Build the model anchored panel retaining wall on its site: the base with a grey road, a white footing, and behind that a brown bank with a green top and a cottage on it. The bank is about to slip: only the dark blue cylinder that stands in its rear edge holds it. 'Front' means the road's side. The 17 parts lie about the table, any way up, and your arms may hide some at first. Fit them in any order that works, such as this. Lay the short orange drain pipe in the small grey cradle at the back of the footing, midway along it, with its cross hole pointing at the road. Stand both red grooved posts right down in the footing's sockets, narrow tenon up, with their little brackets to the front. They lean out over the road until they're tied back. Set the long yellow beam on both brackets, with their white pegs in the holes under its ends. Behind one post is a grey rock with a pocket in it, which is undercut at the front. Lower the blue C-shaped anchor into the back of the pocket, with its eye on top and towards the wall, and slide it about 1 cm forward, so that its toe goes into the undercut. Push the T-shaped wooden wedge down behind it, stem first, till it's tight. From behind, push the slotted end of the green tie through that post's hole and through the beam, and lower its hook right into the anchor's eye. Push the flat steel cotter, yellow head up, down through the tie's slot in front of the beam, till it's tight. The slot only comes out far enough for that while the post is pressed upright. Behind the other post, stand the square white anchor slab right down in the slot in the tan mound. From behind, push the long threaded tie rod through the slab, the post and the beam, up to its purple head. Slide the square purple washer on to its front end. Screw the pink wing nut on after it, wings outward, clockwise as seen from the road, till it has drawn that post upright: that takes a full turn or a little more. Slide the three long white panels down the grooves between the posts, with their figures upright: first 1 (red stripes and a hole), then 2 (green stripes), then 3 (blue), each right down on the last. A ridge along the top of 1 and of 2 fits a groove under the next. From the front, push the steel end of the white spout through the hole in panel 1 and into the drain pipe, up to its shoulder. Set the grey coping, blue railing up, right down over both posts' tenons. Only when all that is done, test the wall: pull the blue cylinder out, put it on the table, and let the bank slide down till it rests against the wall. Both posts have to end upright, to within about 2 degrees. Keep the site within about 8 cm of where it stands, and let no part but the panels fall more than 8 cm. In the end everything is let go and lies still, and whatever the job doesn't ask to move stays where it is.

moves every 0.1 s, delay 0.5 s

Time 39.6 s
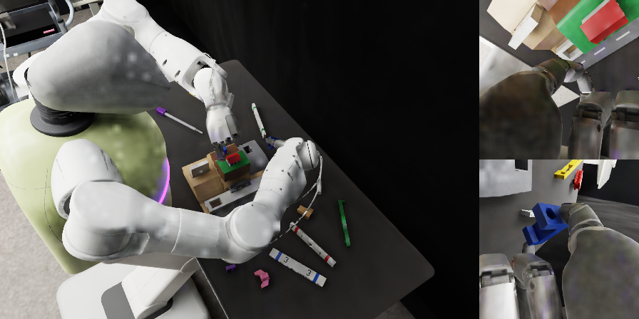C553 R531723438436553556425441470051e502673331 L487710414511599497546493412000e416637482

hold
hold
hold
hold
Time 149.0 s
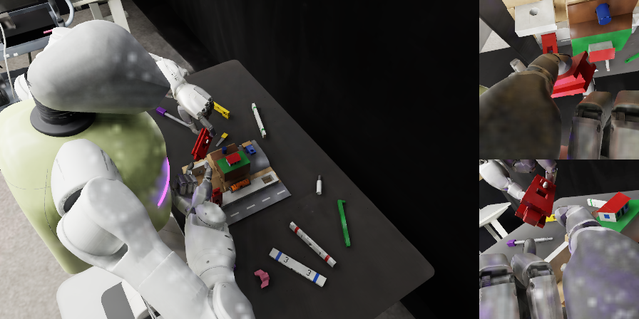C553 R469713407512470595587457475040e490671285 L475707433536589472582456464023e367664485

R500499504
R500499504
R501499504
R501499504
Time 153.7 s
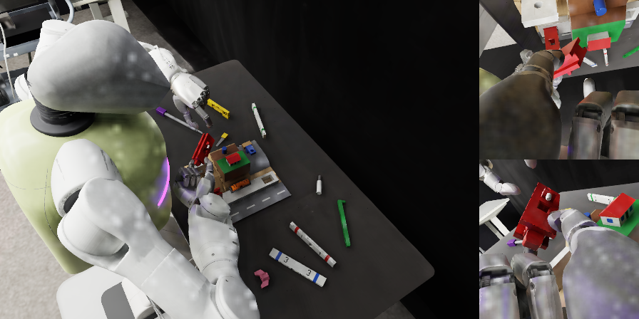C553 R471713408514478597590462479024e491670286 L473699436536589471582455465038e363659486

hold
hold
hold
R503499502501499496490e501500501
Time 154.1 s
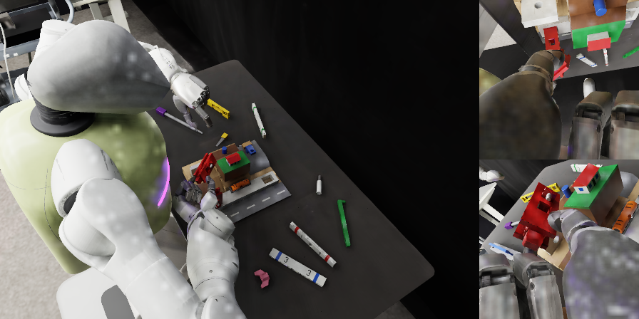C553 R472714395518495598595474481024e487660276 L473700436536589471582455465038e363659486

R514493509503497487490e505499505
R528483518506495475490e510498509
R538474524508494466490e513496513
R543466528510493461490e515493516
R545460529511493458490e516491517
R542456528510495459490e515489516
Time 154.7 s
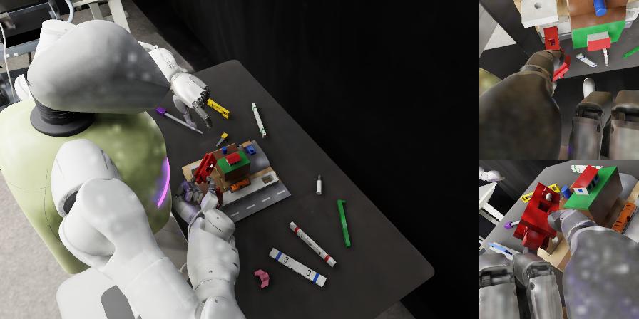C553 R474713395516493598594470482024e488659276 L473700436536589471582455465038e363659486

R536456524509496464490e512488515
R527463519507497471490e509490512
R516476511504498483490e506494507
R506490504501499494490e502497503
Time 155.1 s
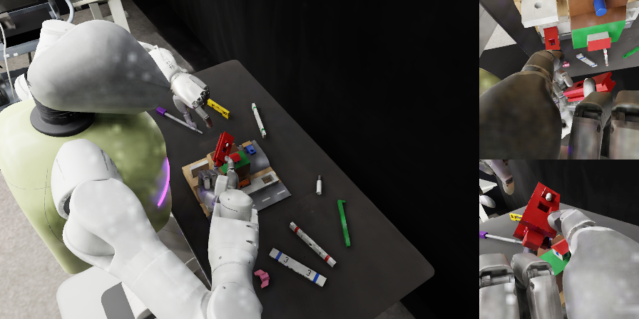C553 R490701405498476597568428484024e493657281 L473700436536589471582455465038e363659486

R501498501
hold
hold
hold
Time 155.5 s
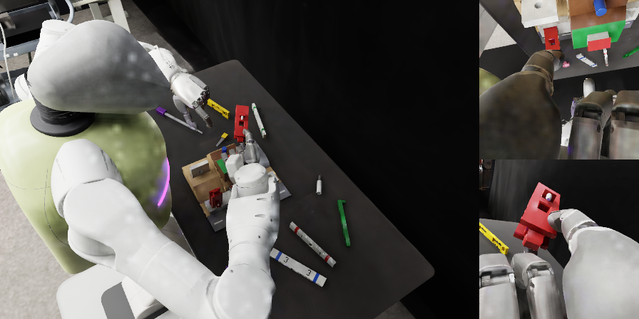C553 R504685414480471594529407477024e497653287 L473700436536589471582455465038e363659486

R500501500500500498490e500500500
R502504500499499494490e501499501
R505507500497498489490e502497503
R507510499496497484490e503496504
R510513499495495480490e503495504
R513515498494495478490e504494505
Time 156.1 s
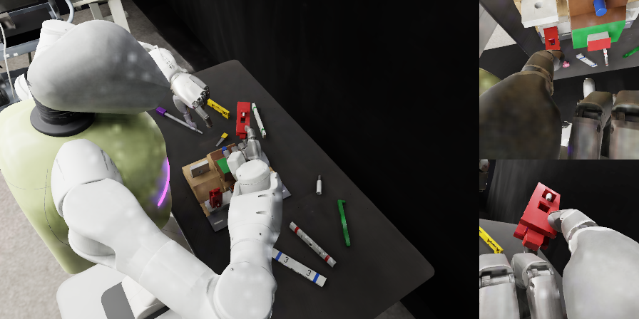C553 R505684415478471593526406477024e498652287 L473700436536589471582455465038e363659486

R515515497493495476490e504493505
R519516496492494474490e504493505
R521516495492494474490e504492506
R522514494492494475490e503492505
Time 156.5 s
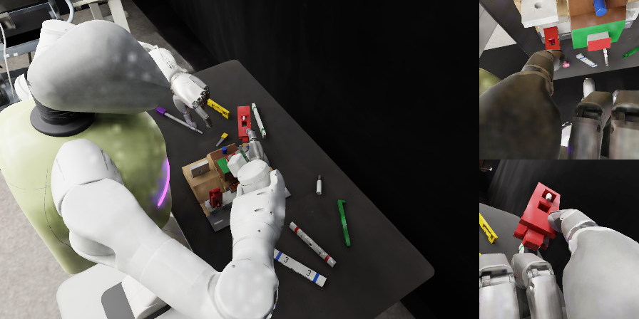C553 R507688415470481593507402482024e499651288 L473700436536589471582455465038e363659486

R523511494492495476490e503492505
R521509494493495479490e502493504
R519507495494496483490e502494504
R514505496495497487490e501496503
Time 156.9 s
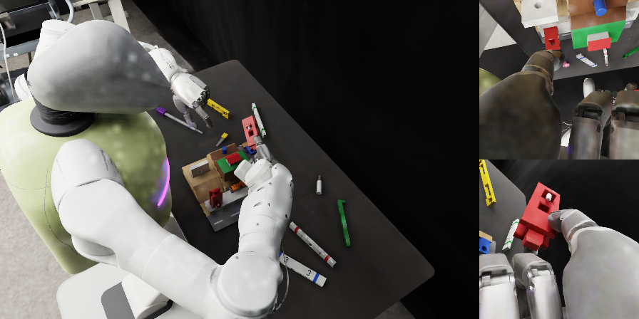C553 R515695413459505591471404493024e500648291 L473700436536589471582455465038e363659486

R508502498497499492490e501498501
R503501499e500499500
hold
hold
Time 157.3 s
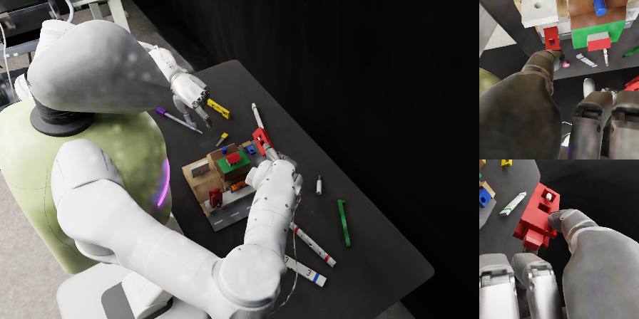C553 R524700410458530586441419499024e501645292 L473700436536589471582455465038e363659486

hold
hold
L501500500e501501500
L504499501497498502500e503503500
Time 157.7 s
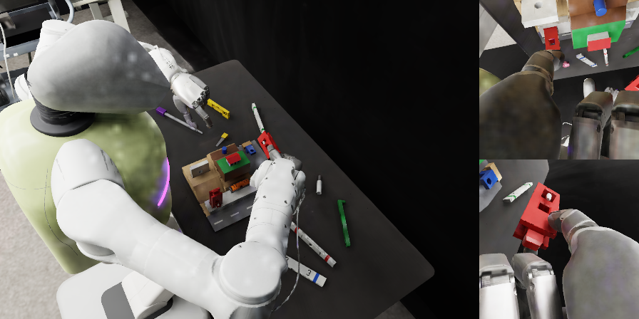C553 R527701409460537584434425502024e502644293 L473700436536589471582455465038e363659486

L509499502492495503500e505506500
L514499503488492504500e508508500
L517499504486490506500e510511500
L521499506483489507500e513513499
L523501506480488509500e515515499
L525502505478487511500e517516498
L527502505476487512500e519517497
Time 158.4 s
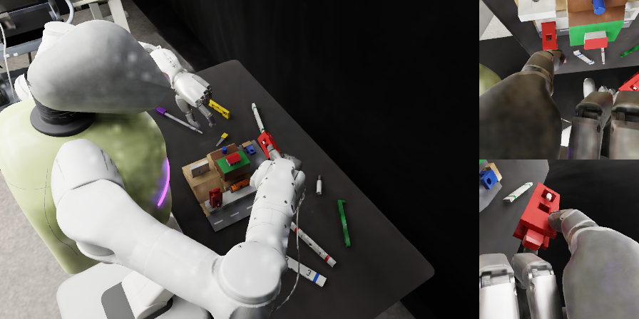C553 R527701409460537584434425501024e502644293 L475699437534587466585456473039e365661486

L527503505475488512500e520517496
L527504504474488513500e522517495
L528505502473489515500e523517494
L527506500472491515500e524517492
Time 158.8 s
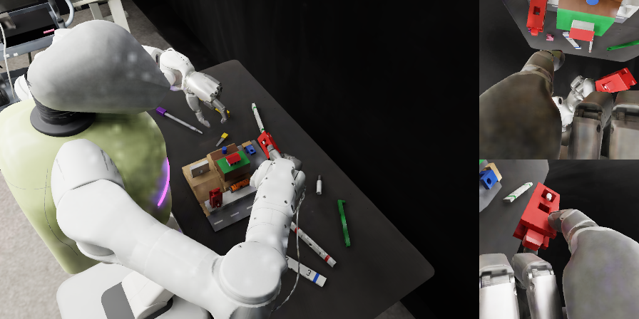C553 R527701409460537584434425501024e502644293 L484700440531580448593463500039e370666485

L526506497472492515500e524516491
L525506496473493515500e524514491
L523504494474495514500e524513490
L522503493475497513500e523512489
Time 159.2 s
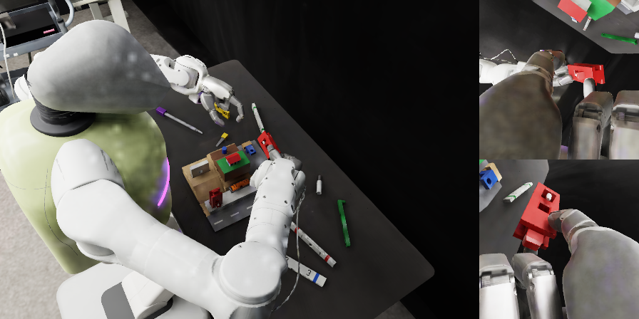C553 R527701409460537584434425501024e502644293 L496702442529561426596488527039e379673483

L520502492476498513500e522510489
L518501492477498511500e520509490
L516500492479499509500e518508490
L514500492482500508500e517506490
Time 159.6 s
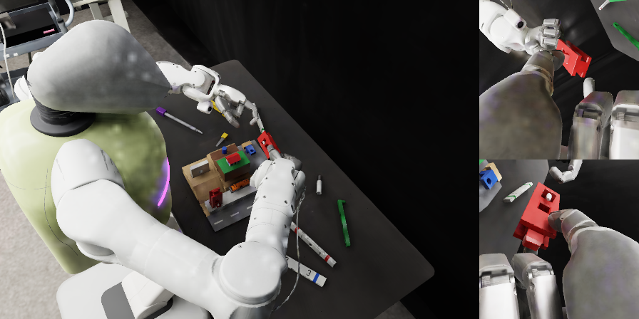C553 R527701409460537584434425501024e502644293 L507704441527532409590524536039e389680479

L512499493485500507500e514505492
L510499495488500505500e511504493
L507499496492500503500e508503495
L504499497496500502500e504501497
